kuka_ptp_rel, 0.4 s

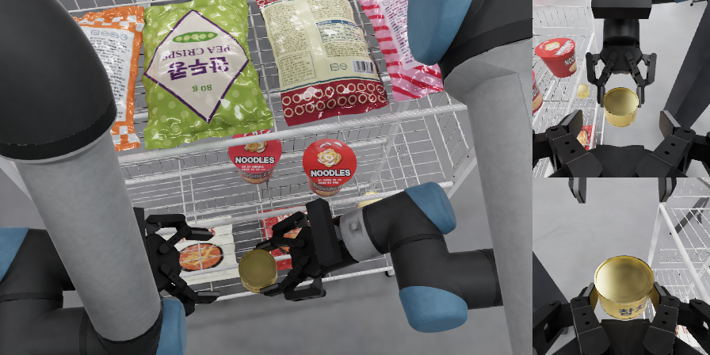R joints -185 -14 127 -196 -34 -98, 371 59 -224, 0 83 -56, 100 0 0, 58. L joints -185 -21 131 -207 -147 82, 371 144 -153, -1 -84 -54, -100 1 0, 85. Camera 129 101 594, 44 -8 -89, -17 -99 0

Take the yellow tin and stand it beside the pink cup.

R: PTP_REL {A1 -0.09, A2 0.02, A3 0.00, A4 0.11, A5 -0.02, A6 -0.18}
R: GRIP(18.4)
L: PTP_REL {A1 -0.63, A2 0.75, A3 -0.43, A4 -1.25, A5 0.10, A6 -1.13}
L: GRIP(85.0)
